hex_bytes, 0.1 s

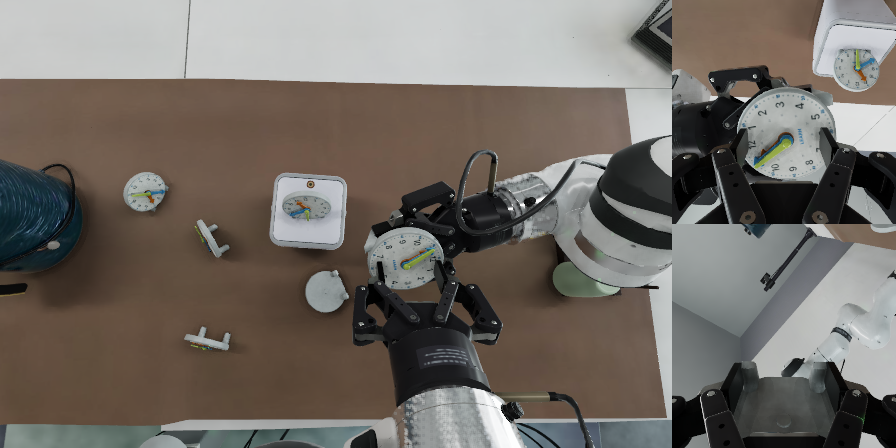R 66 420 20, -95 -2 -30, 22 64 -74, 69. L 94 390 -1, 3 76 65, -100 4 -1, 67. Camera 765, 1 99 14, 100 -1 0

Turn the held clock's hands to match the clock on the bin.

8008008008008008007497FA8098018008008003AE
